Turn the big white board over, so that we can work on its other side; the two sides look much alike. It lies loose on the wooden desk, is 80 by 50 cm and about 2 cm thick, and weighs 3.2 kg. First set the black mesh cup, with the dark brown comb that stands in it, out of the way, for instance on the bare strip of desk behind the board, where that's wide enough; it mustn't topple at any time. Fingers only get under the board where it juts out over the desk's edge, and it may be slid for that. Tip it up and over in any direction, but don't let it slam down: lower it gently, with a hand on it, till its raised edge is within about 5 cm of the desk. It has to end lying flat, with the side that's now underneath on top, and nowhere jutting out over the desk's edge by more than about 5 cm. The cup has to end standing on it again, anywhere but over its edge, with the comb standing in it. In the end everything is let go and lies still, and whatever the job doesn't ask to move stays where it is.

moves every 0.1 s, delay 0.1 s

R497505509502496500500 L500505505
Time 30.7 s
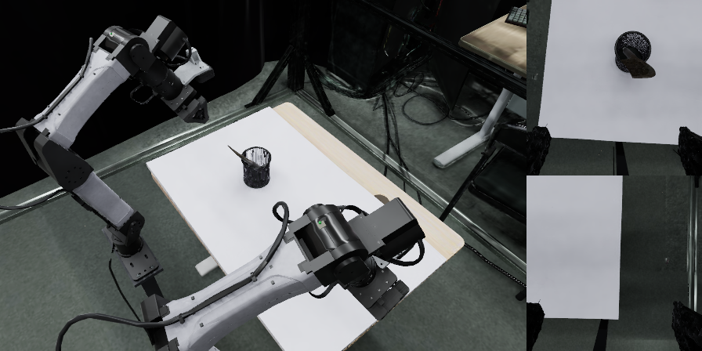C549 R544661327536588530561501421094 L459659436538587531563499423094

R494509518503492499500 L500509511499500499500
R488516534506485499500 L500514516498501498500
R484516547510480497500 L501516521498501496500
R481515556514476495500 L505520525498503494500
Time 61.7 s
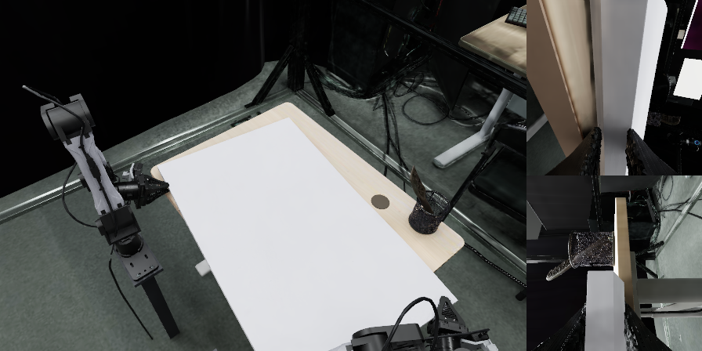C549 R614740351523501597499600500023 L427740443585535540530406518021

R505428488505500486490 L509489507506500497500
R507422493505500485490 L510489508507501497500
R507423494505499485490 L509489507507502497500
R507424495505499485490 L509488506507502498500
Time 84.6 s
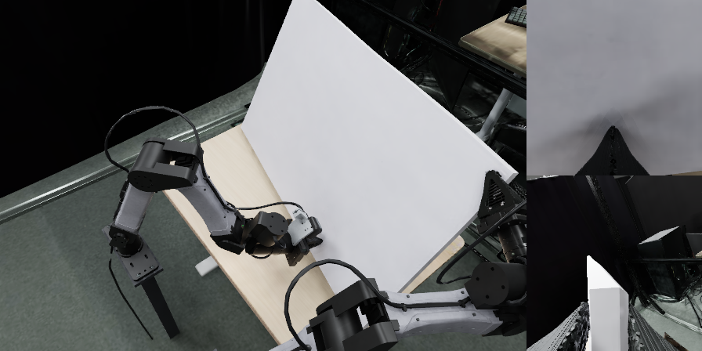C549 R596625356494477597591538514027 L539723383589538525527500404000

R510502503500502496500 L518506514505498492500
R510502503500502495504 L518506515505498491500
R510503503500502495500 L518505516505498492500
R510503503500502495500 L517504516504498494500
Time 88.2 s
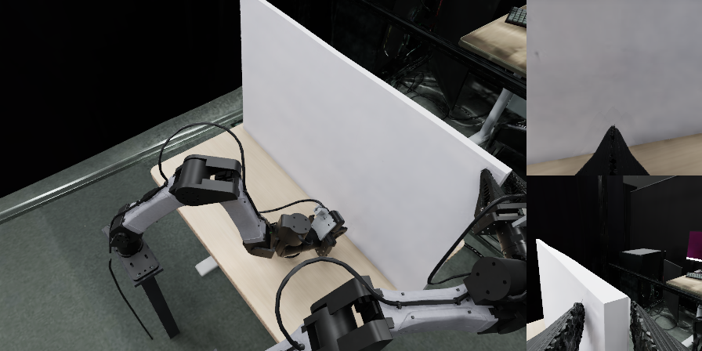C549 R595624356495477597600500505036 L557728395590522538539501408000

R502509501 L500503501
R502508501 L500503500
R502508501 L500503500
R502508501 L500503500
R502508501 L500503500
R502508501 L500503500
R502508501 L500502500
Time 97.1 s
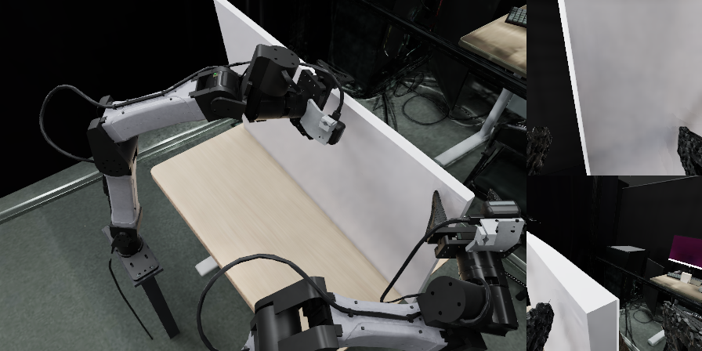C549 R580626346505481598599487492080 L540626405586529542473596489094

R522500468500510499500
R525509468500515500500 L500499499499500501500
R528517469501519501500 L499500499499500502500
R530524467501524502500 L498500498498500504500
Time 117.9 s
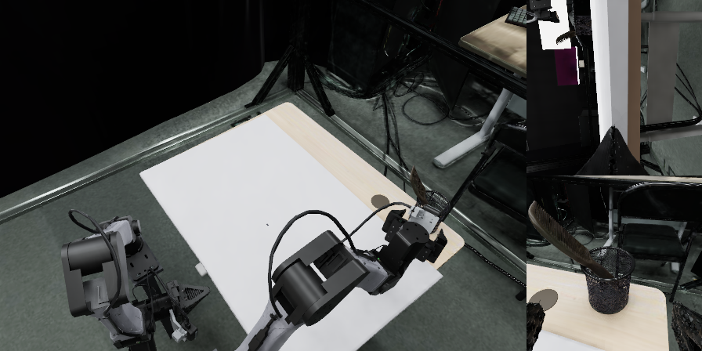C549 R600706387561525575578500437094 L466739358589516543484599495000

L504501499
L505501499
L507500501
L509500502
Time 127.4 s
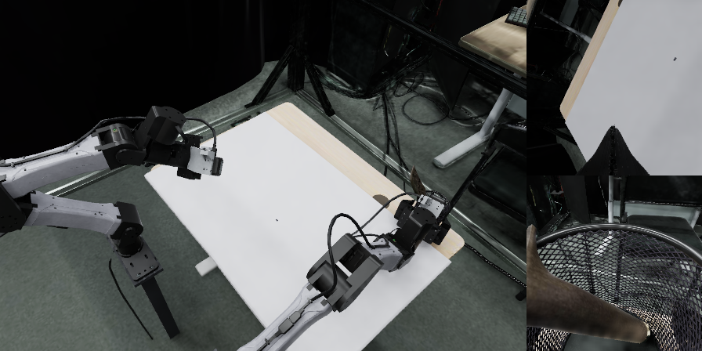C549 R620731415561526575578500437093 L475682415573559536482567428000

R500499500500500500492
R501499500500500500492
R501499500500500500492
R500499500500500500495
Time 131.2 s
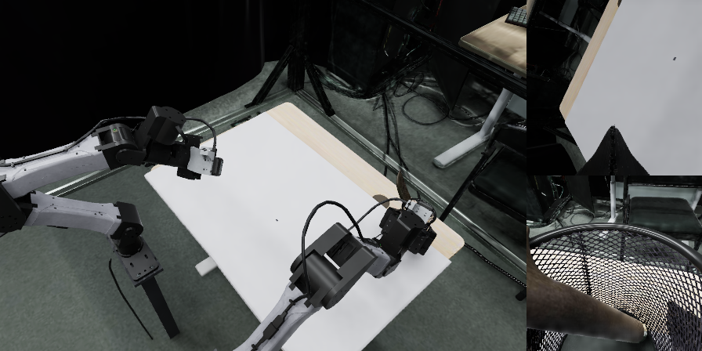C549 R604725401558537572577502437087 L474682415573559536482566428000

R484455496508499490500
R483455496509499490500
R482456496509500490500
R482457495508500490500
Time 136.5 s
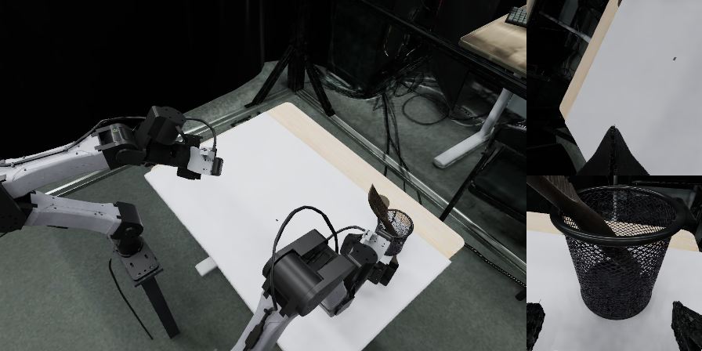C549 R576725381560533573577501436094 L474682415573559536482566428000

R478447470488498508500
R477465471485498510500
R478486472484497512500
R485507481486497512500
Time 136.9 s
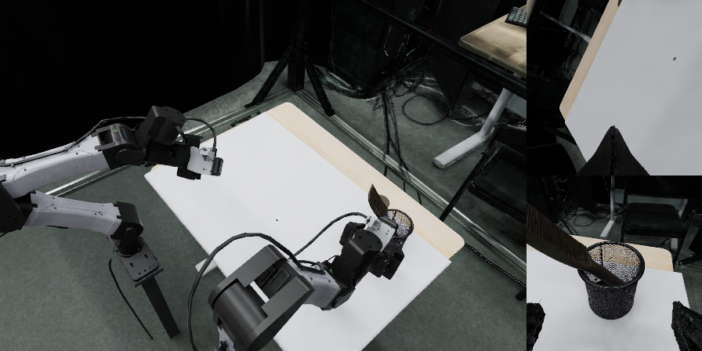C549 R571704374560538571576499435094 L474682415573559536482566428000

R492510488490497508500
R497501495495497503500
R500492498
R503486500501498497500
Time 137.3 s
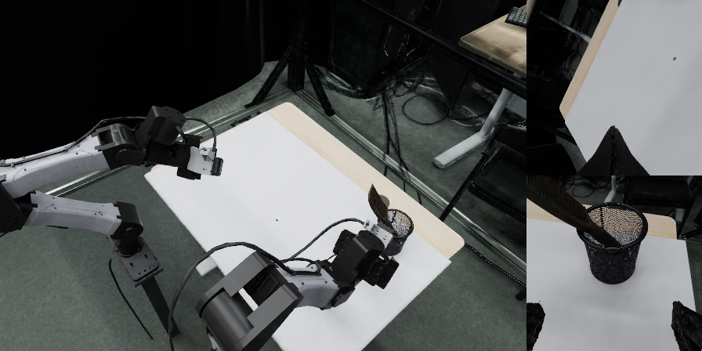C549 R567710370555552565576501436094 L474682415573559536482566428000

R504484501502498496500
R504483501502498496500
R503486501502498497500
R501492501
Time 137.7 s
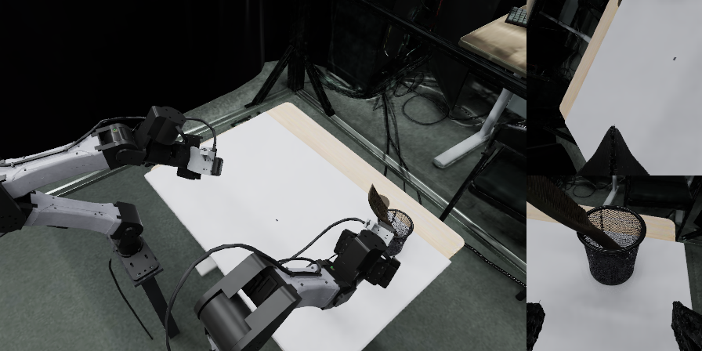C549 R568707370555551566577500436094 L474682415573559536482566428000

hold
hold
R500502500
R500502500
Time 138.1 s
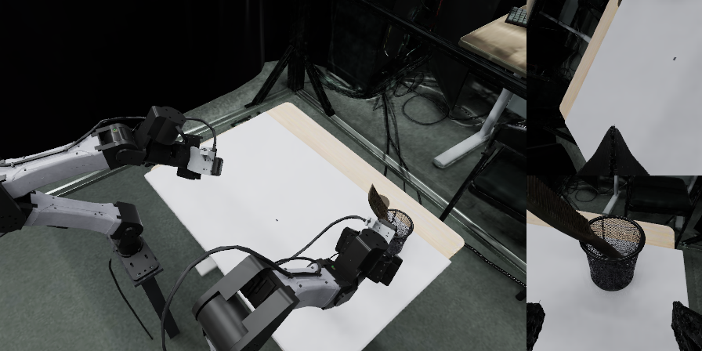C549 R568706370555550568578499437094 L474682415573559536482566428000

hold
hold
hold
hold
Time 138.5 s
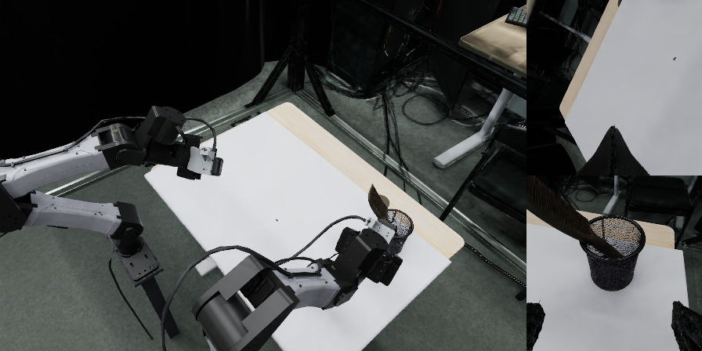C549 R568706370555550568578499437094 L474682415573559536482566428000

hold
hold
hold
hold
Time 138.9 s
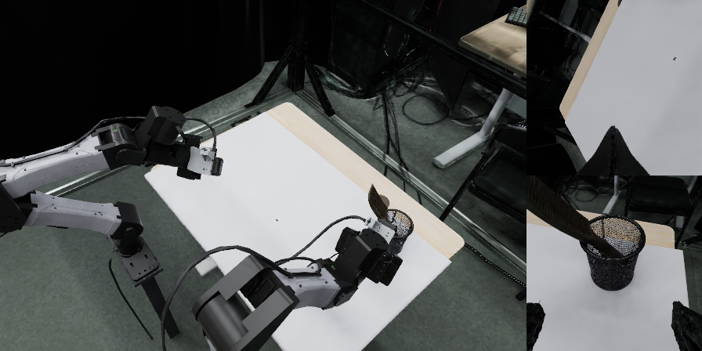C549 R568706370555550568578499437094 L474682415573559536482566428000

hold
hold
hold
hold
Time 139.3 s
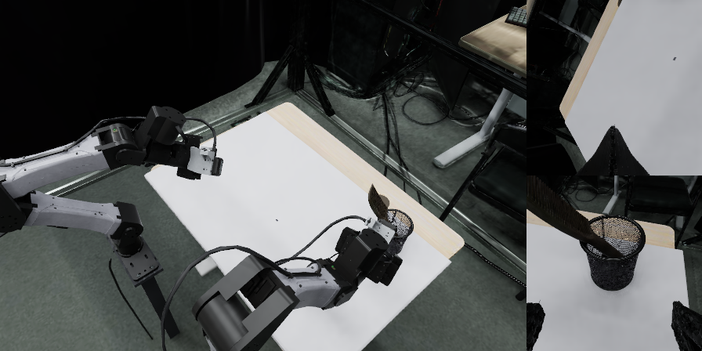C549 R568706370555550568578499437094 L474682415573559536482566428000

done
